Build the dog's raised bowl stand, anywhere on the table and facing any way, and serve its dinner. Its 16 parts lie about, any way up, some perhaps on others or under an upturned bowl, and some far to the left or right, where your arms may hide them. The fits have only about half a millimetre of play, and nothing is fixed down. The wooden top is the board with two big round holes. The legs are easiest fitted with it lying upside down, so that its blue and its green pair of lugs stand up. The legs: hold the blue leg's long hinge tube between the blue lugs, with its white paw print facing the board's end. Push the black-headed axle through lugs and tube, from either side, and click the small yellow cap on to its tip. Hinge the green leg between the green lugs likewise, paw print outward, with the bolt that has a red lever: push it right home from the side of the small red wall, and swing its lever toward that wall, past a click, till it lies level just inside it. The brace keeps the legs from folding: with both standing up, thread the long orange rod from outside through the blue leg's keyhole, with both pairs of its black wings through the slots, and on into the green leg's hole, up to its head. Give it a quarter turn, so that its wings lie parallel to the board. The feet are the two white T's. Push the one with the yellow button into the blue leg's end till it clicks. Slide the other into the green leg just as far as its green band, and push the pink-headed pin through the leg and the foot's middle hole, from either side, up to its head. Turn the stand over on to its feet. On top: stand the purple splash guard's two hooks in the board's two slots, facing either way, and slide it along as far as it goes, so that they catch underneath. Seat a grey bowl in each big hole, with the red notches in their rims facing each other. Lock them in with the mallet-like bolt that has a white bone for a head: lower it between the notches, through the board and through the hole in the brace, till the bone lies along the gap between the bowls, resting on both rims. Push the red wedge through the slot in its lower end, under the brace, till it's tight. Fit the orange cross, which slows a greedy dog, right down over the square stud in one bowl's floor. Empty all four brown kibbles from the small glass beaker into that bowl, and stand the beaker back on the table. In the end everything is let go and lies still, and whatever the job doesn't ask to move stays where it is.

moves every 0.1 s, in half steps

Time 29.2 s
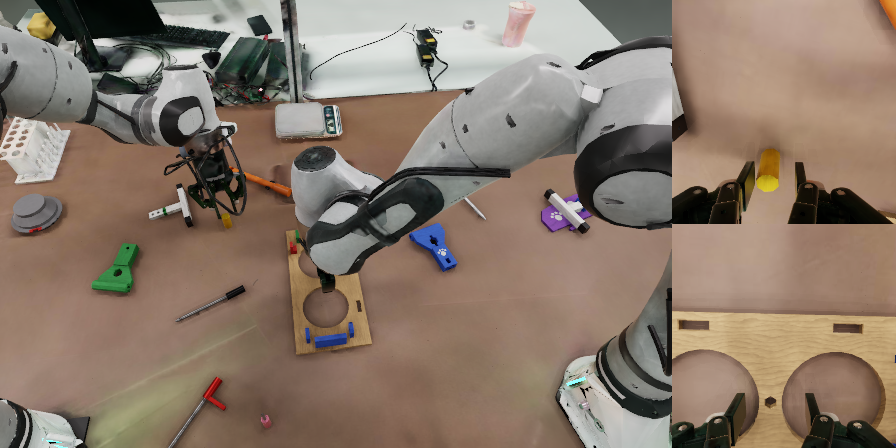C552 R495707375504600497519497402055e578569333 L434704421510596475593499536037e381574347

R567388515505450503500 L505402453500550500500
R587414514508446503500 L513428434500556500500
R595434512508442503500 L515448423498558499500
R593448509508442503500 L510462416499558502500
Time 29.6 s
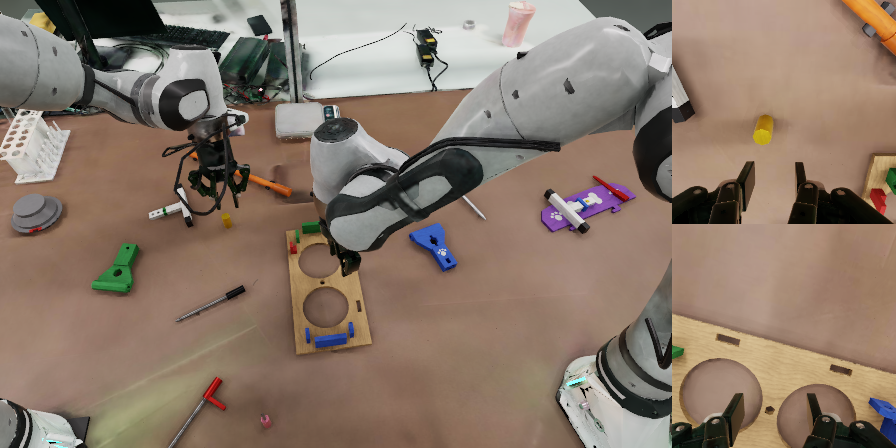C552 R505697378504600498544497410056e588561332 L438694416505597474599498512037e382569342

R586454504508442503500 L506468415499558502500
R580456505509442504500 L505470417499560502500
R577458507510442507500 L502470417499560502500
R574458508510440507500 L501470419501560503500
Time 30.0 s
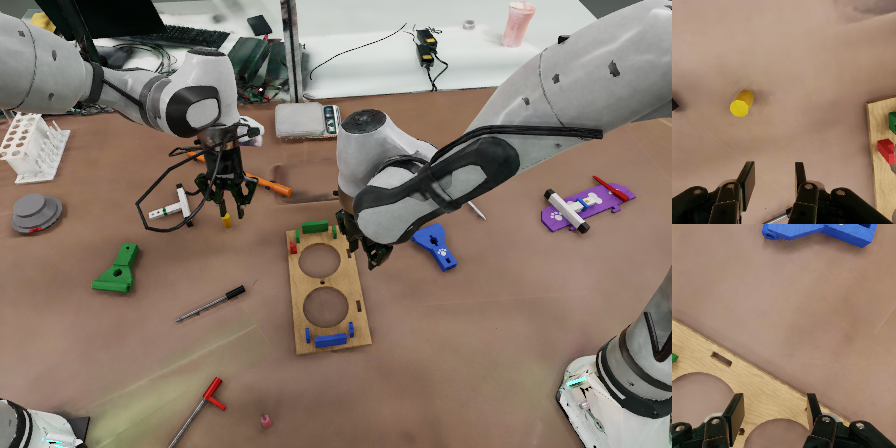C552 R516694379505600498564496424056e595557331 L442692408499597474599498488037e383567339

R573460510510440507500 L500470421502560501500
R571462509510442507500 L500472421502558501500
R570462510512442508500 L499472422502558501500
R570464510512442508500 L499474422501558503500
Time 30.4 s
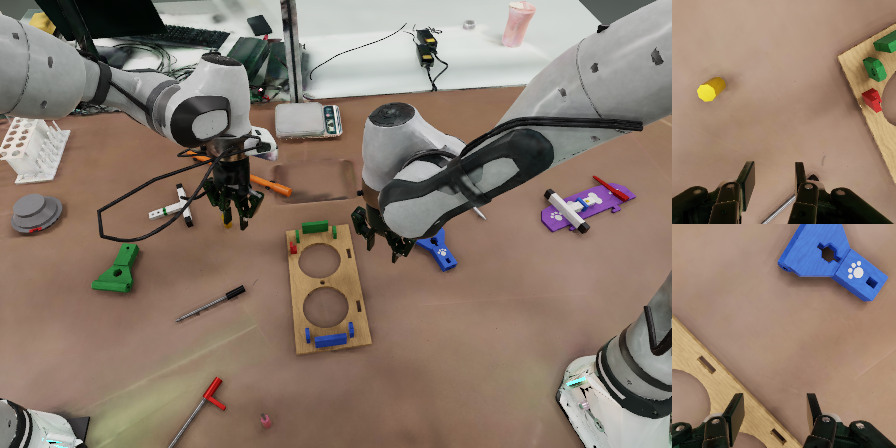C552 R527691380504600499585496448056e603554328 L446689398492597476591498459037e384563333

R570464510512442508500 L500476423503560502500
R572466511512442508500 L501478422503560502500
R572466511512442508500 L502478420503560502500
R575466514512440508500 L504480418503560502500
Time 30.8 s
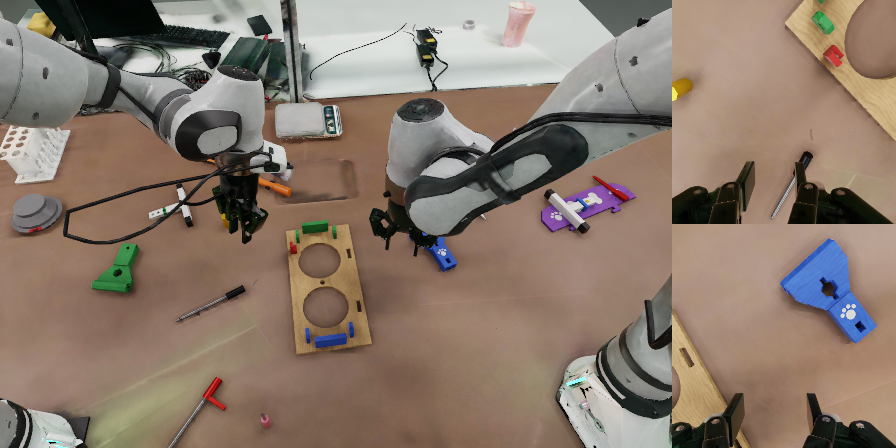C552 R537690382503600500596497474056e610551326 L450687388486597480576498435037e385560328

R577466515512440508500 L504482418504560501500
R578468516512442508500 L503498416504560501500
R578468516512442508500 L500512413504560501500
R584470515512442508500 L485538432504544501500
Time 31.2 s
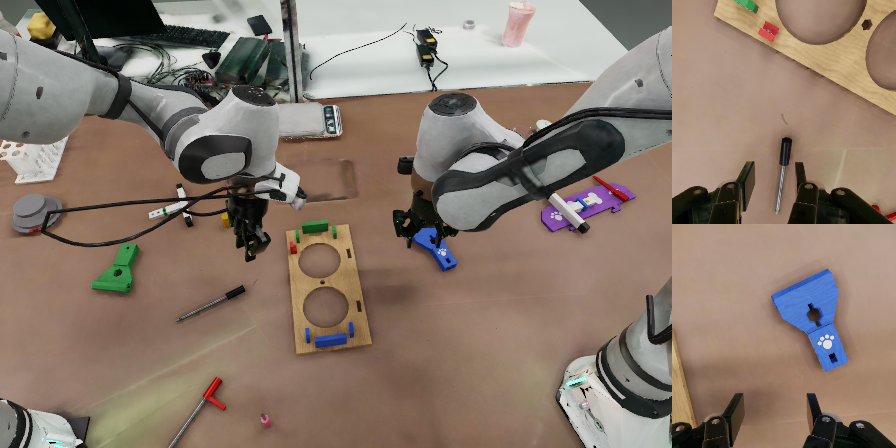C552 R549688384502600501600498502056e618549322 L454688377481597485556499417037e386558323

R585472516512442508500 L472558452504530501500
R584482515512446508500 L466546475502518501500
R575490514511452509500 L470528487500512500500
R563496510511460509500 L479510496500508500500
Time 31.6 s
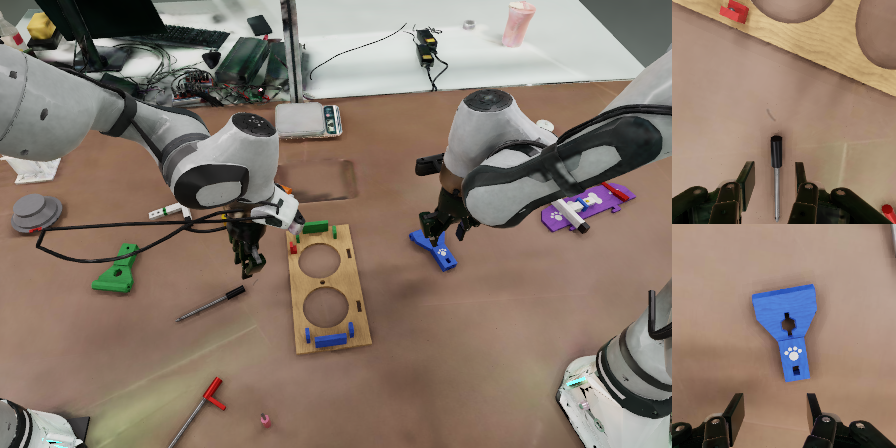C552 R560688386501600502597498525056e625549320 L452694373480597488550500413037e386557323

R543496507512470508500 L486502500500508500500
R523502505512480508500 L486502500500508500500
R507504504512486508500 L487502498500508500500
R498508506510490507500 L487502498
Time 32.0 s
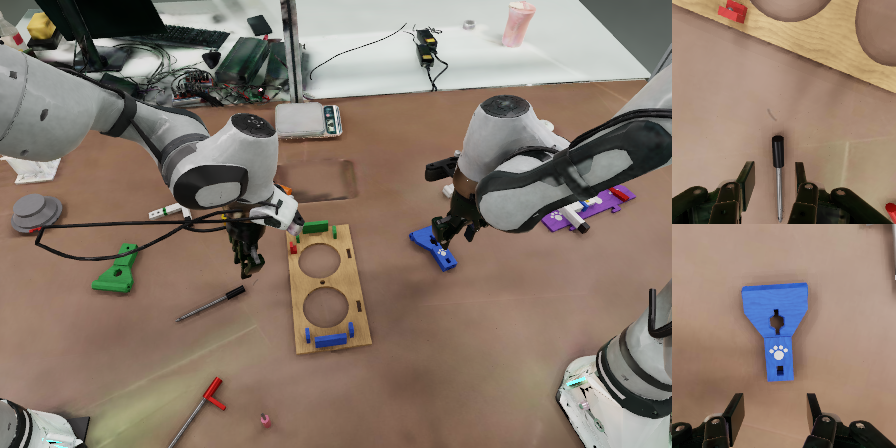C552 R566691386500600502594500535056e627549319 L451694373479597488548499412037e386557323

R497508508510492507500 L489500498
R496510509508494506500 L491498499
R495514511508494506500 L494496498
R494518513508494506500 L496494499
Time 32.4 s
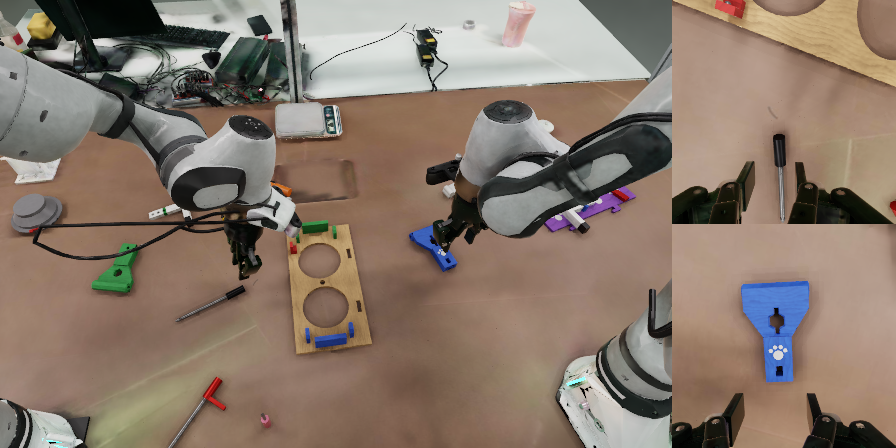C552 R566692386499600503593500537056e626549320 L450695373479597488547499412037e386557323

R492518512508494506500 L498494499
R492512512507494504500 L498494499
R492506509507496504500 L501494498
R491500511507496504500
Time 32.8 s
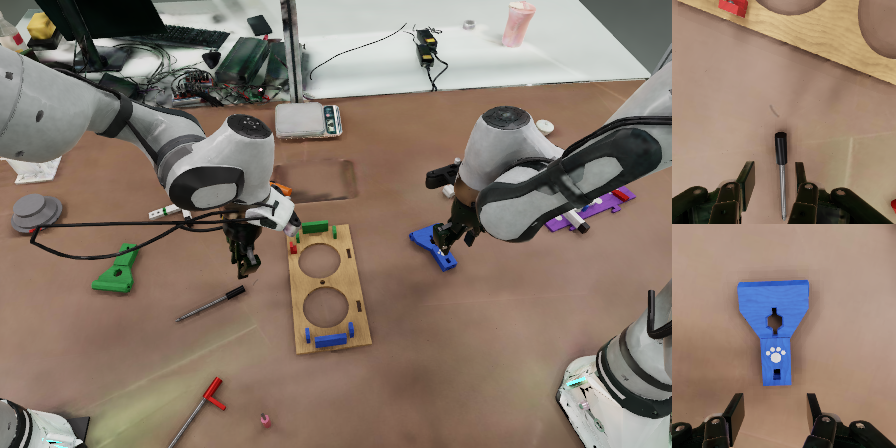C552 R567695386499600503593500538056e624549321 L450694373479597489547500412037e386557322

R489494509508496506500
R488494511508496506500
R488494511508496506500
R491496506505496503500
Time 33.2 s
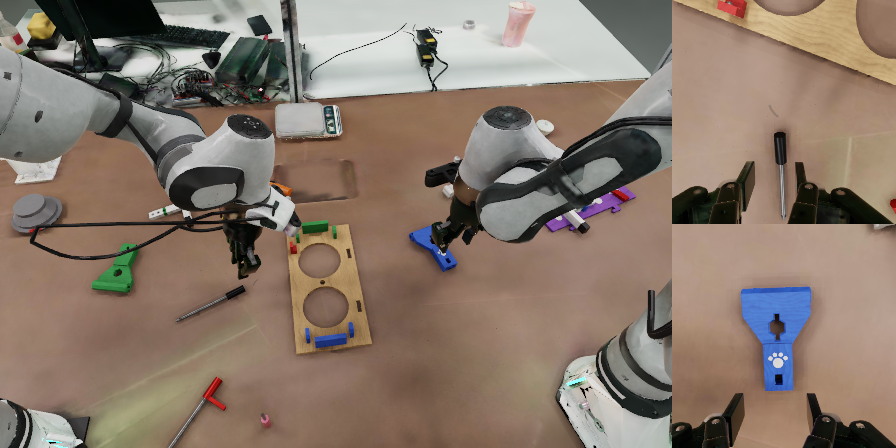C552 R566695387498600505592500538056e624549321 L450694373479597489547500411037e386557322

R496498502
hold
hold
hold
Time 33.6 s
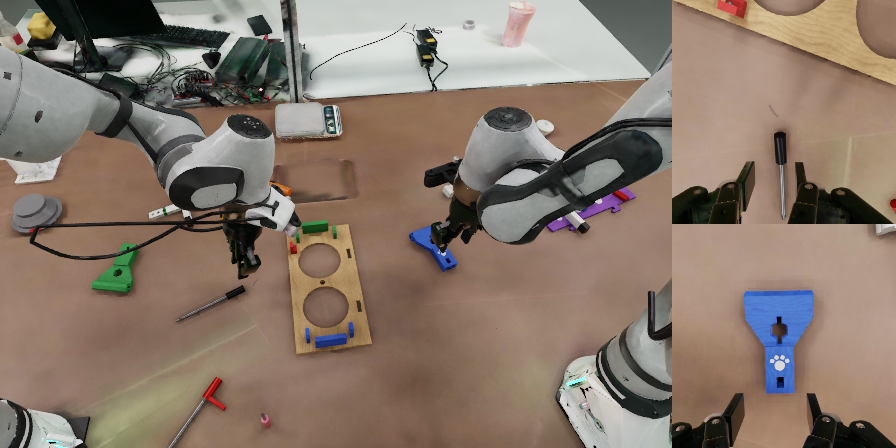C552 R565695388497600506592500539056e624549322 L450694373479597489547500412037e386557322

hold
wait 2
R501524503 L496528495
R499548504502502501500 L491554492
R499548504 L493554493
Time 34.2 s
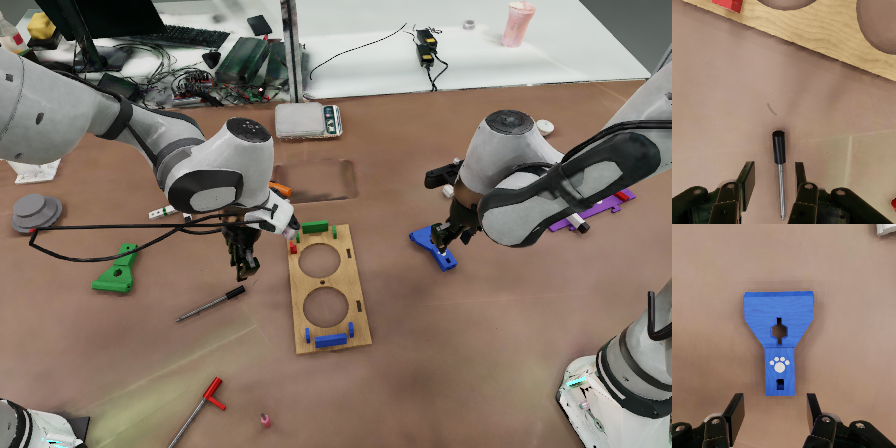C552 R565696388496600507592501539056e624549322 L449695372479597489546500411037e386557322

R501562506 L493566496
R498562506 L494566498501496498500
R496560509 L494564501
R496550507 L497552501
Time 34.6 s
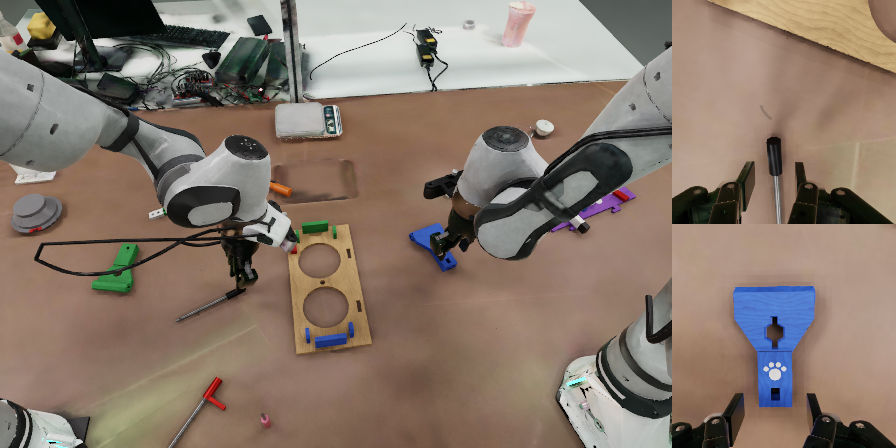C552 R566704388496600508592500540056e616550327 L447704370480597488546499411037e386559326

R493544507 L499544502
R490536508 L499538504
R489532509 L499534504
R487530508 L499534504
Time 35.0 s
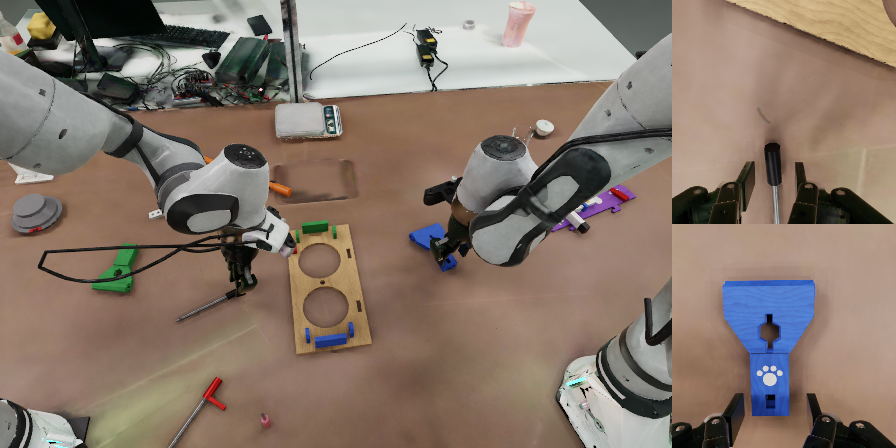C552 R567708388497600508592500540056e612552330 L447708370480597488547498412037e387561328

R486524507 L502528504
R486524507 L502528504
R484524506 L501528503
R484522506 L502526504
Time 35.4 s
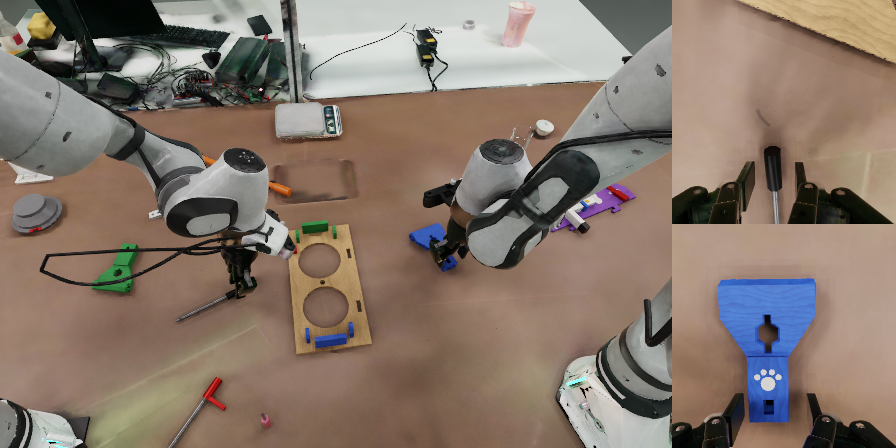C552 R567710388497600508592500540056e609553332 L446710370480597488547498412037e387562330

R486522507 L503526502
R486520507 L503524502
R487516508 L503520502
R488514507 L503518502
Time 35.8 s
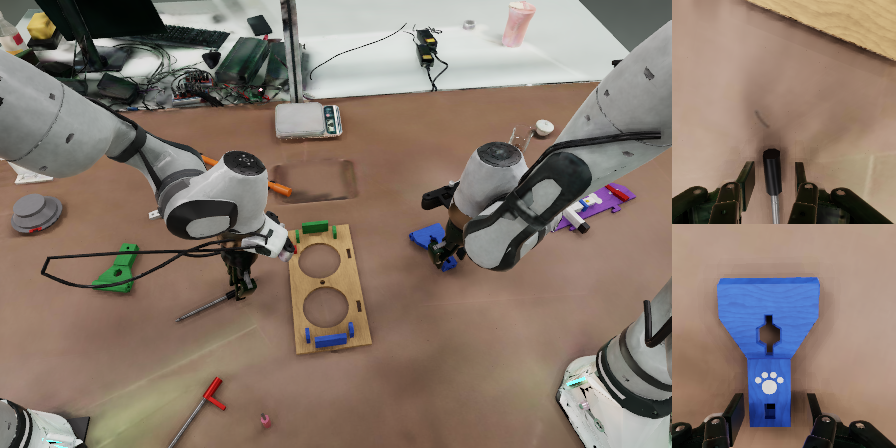C552 R567712388497600508592500540056e608553333 L446711370480597487547498412037e388562330

R488512507 L505516503
R488510507 L504514505
R490510508 L504514505
R496508507 L503512502
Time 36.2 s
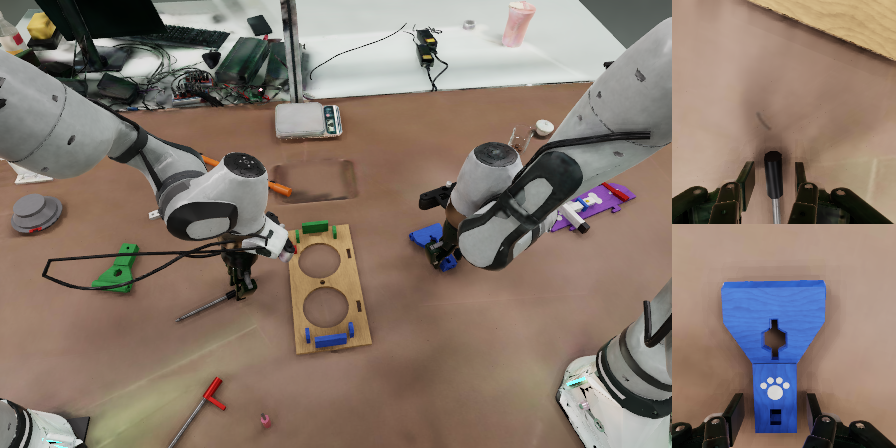C552 R565713389496600507592500539056e606554334 L446712370480597488547499412037e388563331

R499506504 L504510501
L503504502
L502500504
R501496498 L502498504
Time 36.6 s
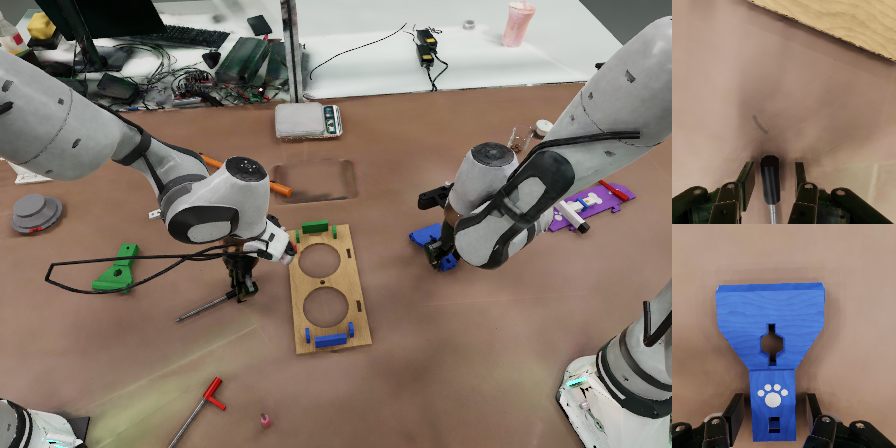C552 R565714390497600507592500539056e605555335 L446714369480597489547499412037e389563331

R501494498 L502496504
R501494498 L502496504
R501494498 L502496504
R501494498 L501498503
R501494498
R501494498
R501494498
R501494498
R501494498
R502496497
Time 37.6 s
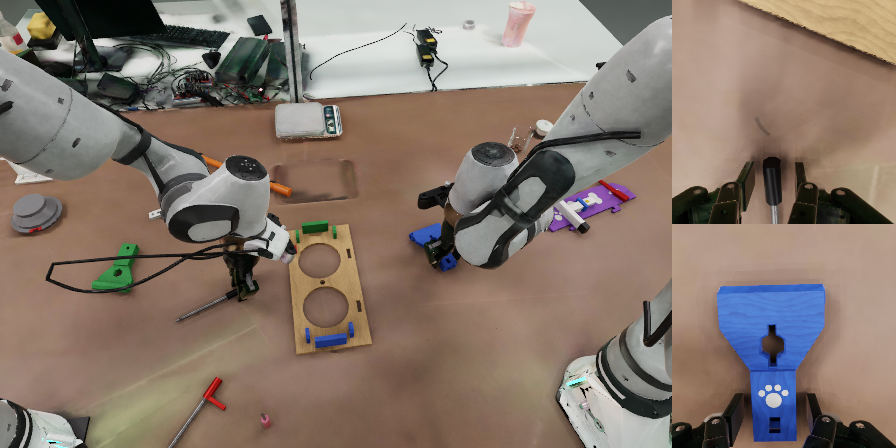C552 R565714390497600507592500539056e605554335 L447713370480597489548500412037e389563331

R502496497
R503498495
R503500495
R506502494
R506502494
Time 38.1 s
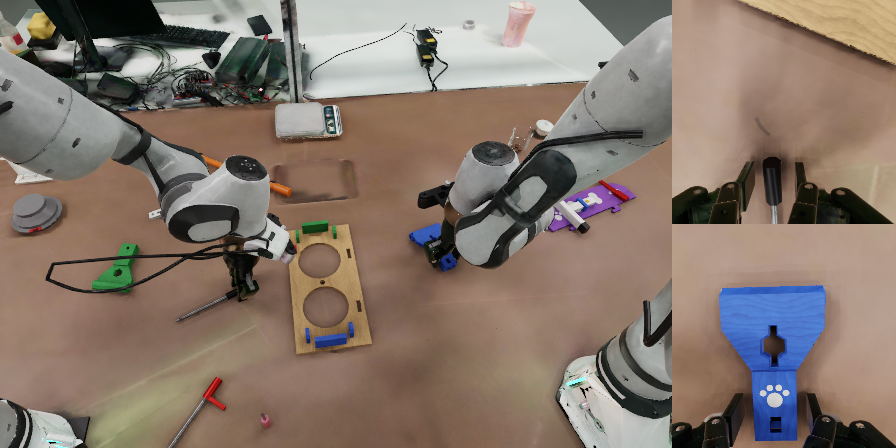C552 R565713390496600507592500539056e605554334 L447713370480597489548500412037e389563331

R503500495
hold
hold
hold
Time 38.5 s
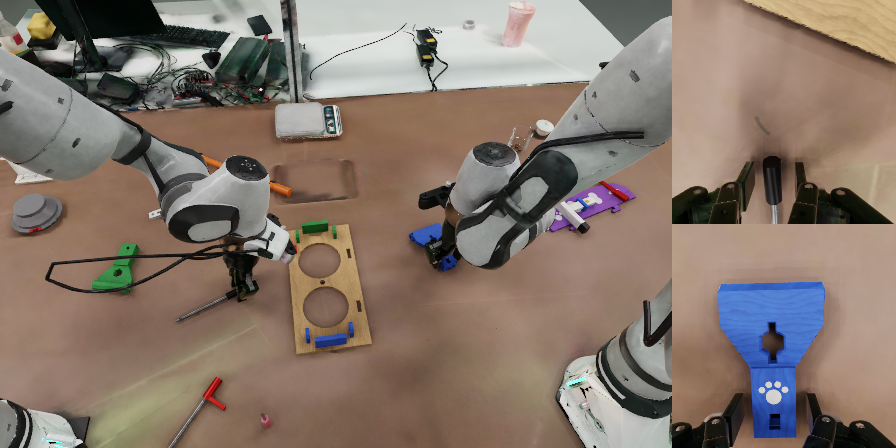C552 R565713389497600507592501539056e606554334 L446713370480597489548500412037e389563331

hold
R500500500503500499460 L500498500500500500463
R500502500503500499460 L500498500500500500463
R500502500503500499460 L502498501500500500463
